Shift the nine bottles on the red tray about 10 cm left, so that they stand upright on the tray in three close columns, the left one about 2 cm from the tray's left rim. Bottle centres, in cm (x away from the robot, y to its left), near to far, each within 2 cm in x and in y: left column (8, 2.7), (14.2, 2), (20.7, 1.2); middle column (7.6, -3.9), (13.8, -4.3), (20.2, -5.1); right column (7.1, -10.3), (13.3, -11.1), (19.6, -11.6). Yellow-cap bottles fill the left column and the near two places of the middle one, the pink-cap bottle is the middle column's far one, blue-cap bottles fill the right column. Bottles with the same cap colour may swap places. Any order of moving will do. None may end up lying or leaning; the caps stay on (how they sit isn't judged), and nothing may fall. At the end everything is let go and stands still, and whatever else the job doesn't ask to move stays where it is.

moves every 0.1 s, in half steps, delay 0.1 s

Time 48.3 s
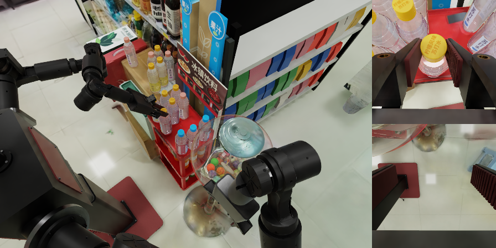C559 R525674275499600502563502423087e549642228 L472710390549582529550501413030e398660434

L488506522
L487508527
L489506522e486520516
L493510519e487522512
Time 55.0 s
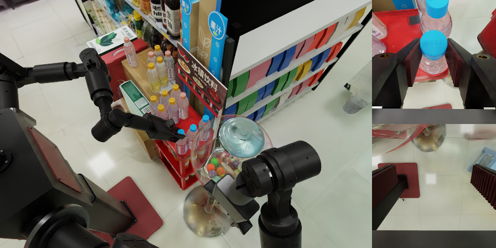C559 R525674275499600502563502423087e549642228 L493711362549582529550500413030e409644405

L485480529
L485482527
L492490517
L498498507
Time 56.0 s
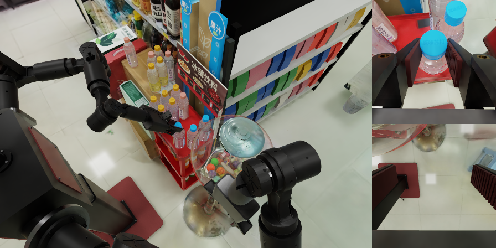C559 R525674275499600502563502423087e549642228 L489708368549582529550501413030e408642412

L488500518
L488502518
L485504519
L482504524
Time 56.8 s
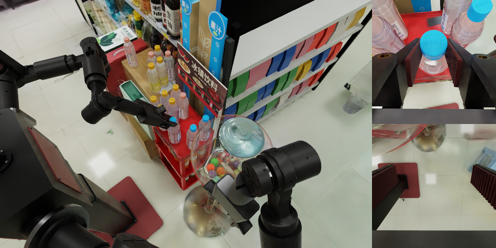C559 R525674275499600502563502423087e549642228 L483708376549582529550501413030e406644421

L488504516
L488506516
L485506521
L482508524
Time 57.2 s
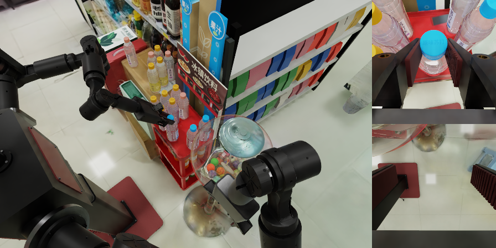C559 R525674275499600502563502423087e549642228 L480709379549582529550501413030e404645425

L488506516
L491508513
L491512513e493520512
L494514508e494522510
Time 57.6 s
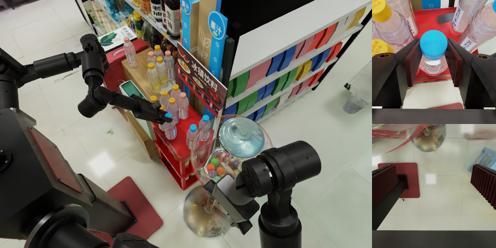C559 R525674275499600502563502423087e549642228 L478711383549582529550501413030e403647429

L497516503
L498510501500500500521
L500504500500500500521
L502498499500500500517
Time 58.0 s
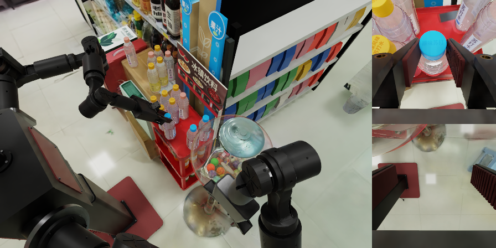C559 R525674275499600502563502423087e549642228 L477713384549582529550501413039e402650430

L500496500
L500486500
L500478500
L503468497
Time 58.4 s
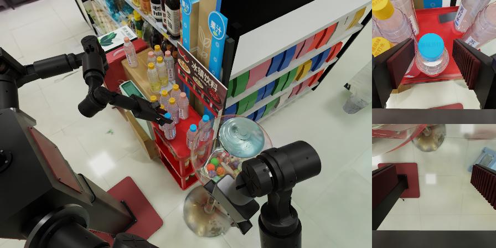C559 R525674275499600502563502423087e549642228 L477711383549582529550500413049e402648429

L507462494
L528460482
L548460470
L563454459
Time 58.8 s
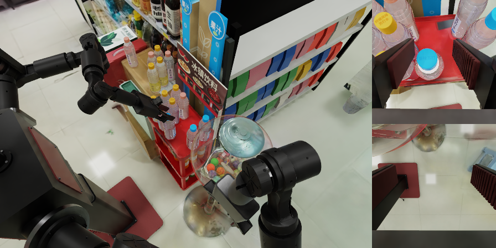C559 R525674275499600502563502423087e549642228 L482704382549582529551501414049e404644426

L572448455
L569450456
L563454459e514474425
L546466471
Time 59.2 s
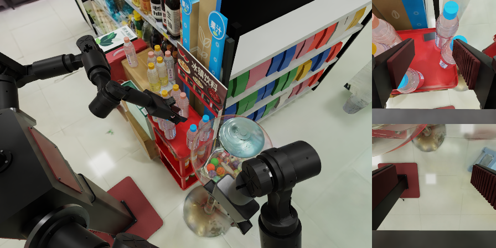C559 R525674275499600502563502423087e549642228 L495694374549582529550501414049e407637413

L531476477
L515488487
L505496495
hold
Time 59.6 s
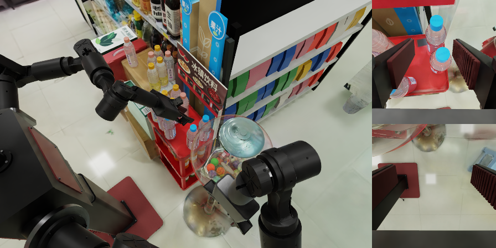C559 R525674275499600502563502423087e549642228 L501690371549582529551500414049e409634405

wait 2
L503512497
L509524495
L511528495
L511528495
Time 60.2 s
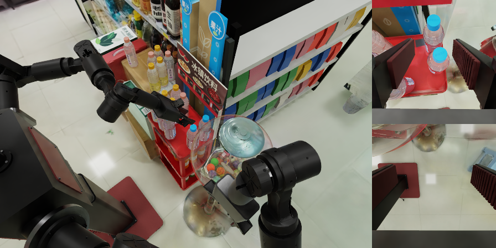C559 R525674275499600502563502423087e549642228 L502691370549582529550500414049e409635404

L511528495
L511528495
L509528495e499500498
L506530498e500500500
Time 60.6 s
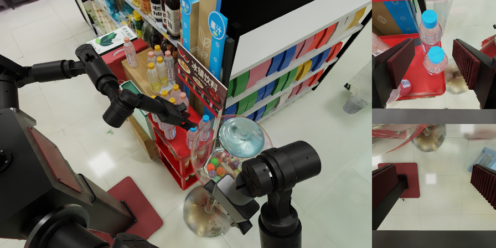C559 R525674275499600502563502423087e549642228 L505697368549582529550500414049e409637402

L506528500
L506530500
L506532498
L504530499
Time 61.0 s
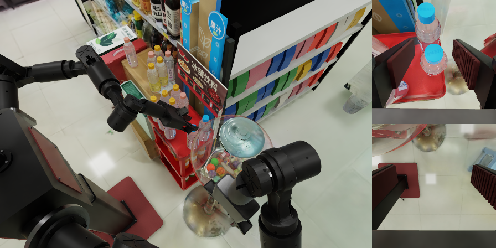C559 R525674275499600502563502423087e549642228 L506703368549582529550500413049e409639402

L504528501
L505530503
L503530503e500500506
L501526504e500496506
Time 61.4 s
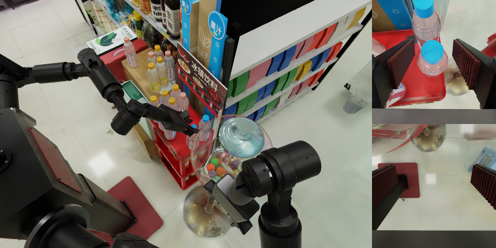C559 R525674275499600502563502423087e549642228 L507709368549582529550500413049e410642401

L504520505
L503512503
L501504502500498500473
L500502500500500500473
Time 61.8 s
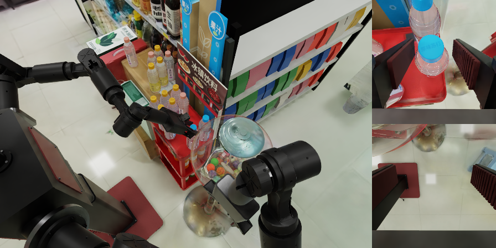C559 R525674275499600502563502423087e549642228 L508712368549582529550500413045e409642401

L500500500500500500482
L501500502500500500493
L500500500500500500493
L500500500500500500493
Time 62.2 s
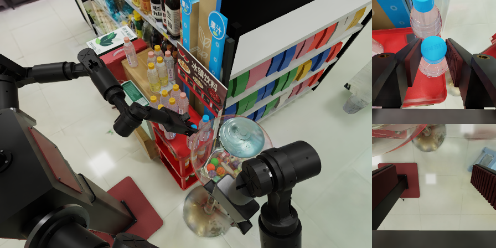C559 R525674275499600502563502423087e549642228 L508712369549582529550500414030e409641402

L500494500
L500484500
L493480510
L486480523
L485478529
L487478529e494480537
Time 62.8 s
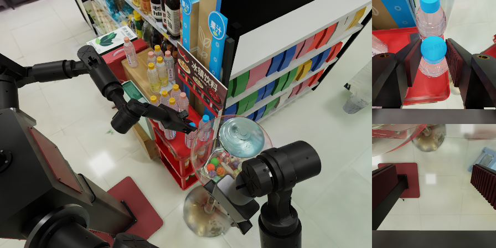C559 R525674275499600502563502423087e549642228 L505710371549583529550501413030e409640405

L493488519e496484524
L500494508
hold
hold
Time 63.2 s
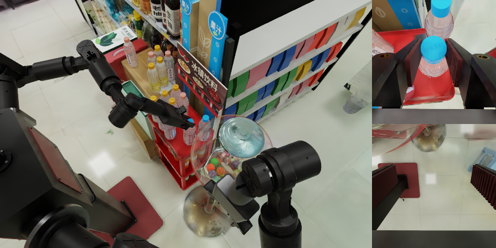C559 R525674275499600502563502423087e549642228 L504708374548583529550501414030e408638409

hold
L494498510
L487498520
L487500527
L490500524
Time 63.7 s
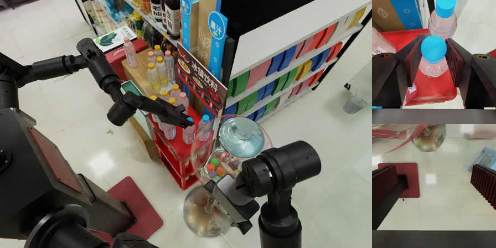C559 R525674275499600502563502423087e549642228 L503708376549582529550501413030e408638411

L489502522
L486502525
L485504527
L490502524
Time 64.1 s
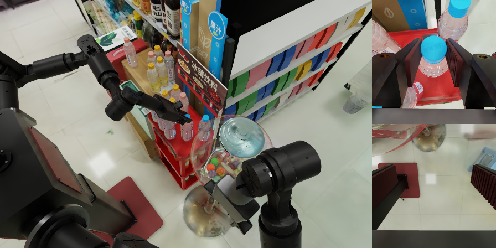C559 R525674275499600502563502423087e549642228 L500708381549582529550501413030e407639417

L490502524
L488504524
L485506527
L488504522
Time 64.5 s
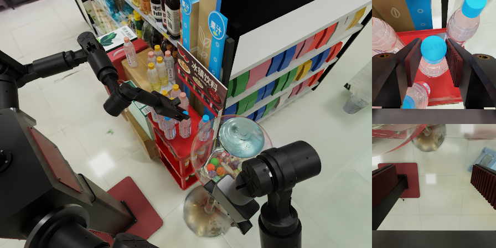C559 R525674275499600502563502423087e549642228 L498709385549582529550501413030e405639422

L487504520
L486506523
L484506525e488518530
L485504521e491518525
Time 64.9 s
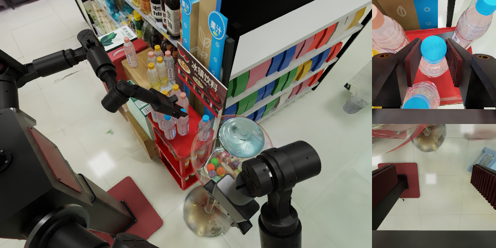C559 R525674275499600502563502423087e549642228 L495710390549582529550501413030e403640427

L488510516
L489514513
L494514508
L497514503
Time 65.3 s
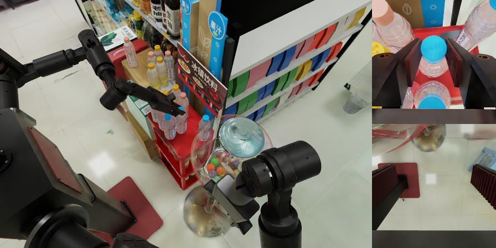C559 R525674275499600502563502423087e549642228 L492712393549582529550501413030e402643431

L499508502498500499521
L500504500498500499521
L500500500500500500517
L500496500
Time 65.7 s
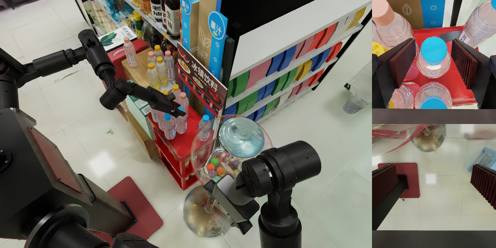C559 R525674275499600502563502423087e549642228 L493712393550582528550500413048e401644432

L500486500
L498478501
L504468499
L509462495
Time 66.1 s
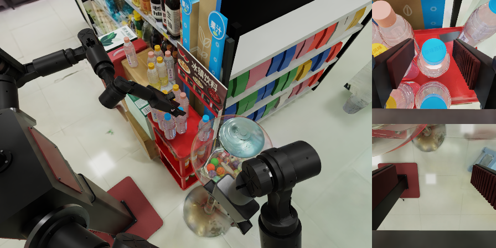C559 R525674275499600502563502423087e549642228 L493709393549582528550500414049e401642431

L529460486
L547462474
L561456466
L570452462
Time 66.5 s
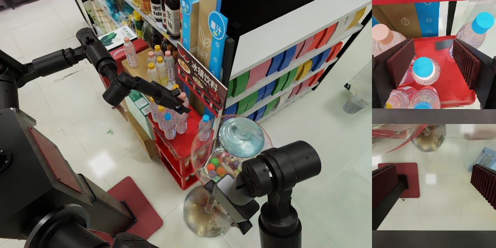C559 R525674275499600502563502423087e549642228 L500701391549582529551500414049e404638425

L568452462
L561458464
L544468473e512490430
L530478481
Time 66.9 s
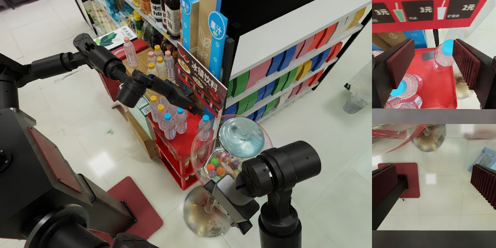C559 R525674275499600502563502423087e549642228 L513693384549582529550500414049e408633410

L514490490
L503498495
hold
hold
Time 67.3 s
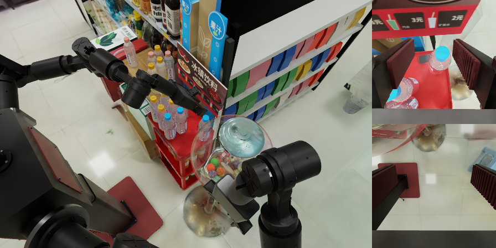C559 R525674275499600502563502423087e549642228 L515691383549582529551500414049e408632404

L505512496
L511522495
L511526495
L511528495
L511528495
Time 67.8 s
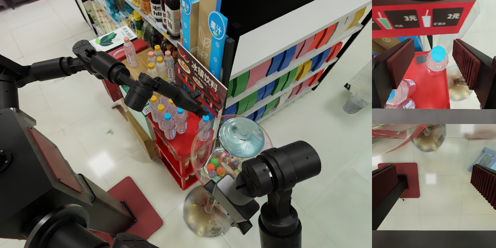C559 R525674275499600502563502423087e549642228 L518693381550582528551499414049e409634402

L511526495
L508528498
L506530498
L506532498e501504489
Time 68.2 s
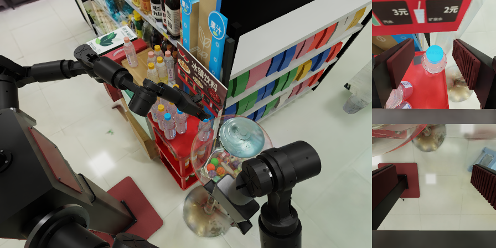C559 R525674275499600502563502423087e549642228 L520699381550582528550499414049e409636400

L506530498e501502489
L506528498
L506526498
L504530501
